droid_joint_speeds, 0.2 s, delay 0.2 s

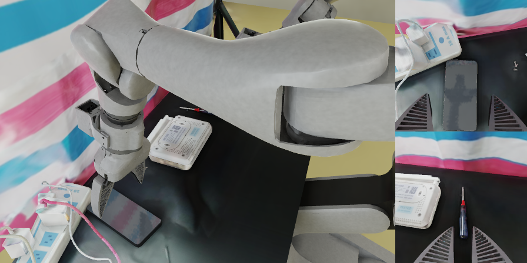R joints -42 -66 -61 -127 113 -32 -62, 533 -170 60, 56 8 -82, 14 -99 0, 29. L joints 1 43 87 -64 -108 73 23, 625 266 79, 21 -5 -98, -26 -97 -1, 103. Camera 288 672 664, 28 -71 -64, -93 -37 0

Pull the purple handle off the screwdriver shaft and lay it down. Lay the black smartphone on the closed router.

[0.01, 0.19, -0.08, 0.31, -0.19, -0.03, 0.16, 0.75, -0.10, -0.18, 0.59, 0.23, 0.07, -0.37, -0.43, 0.14]
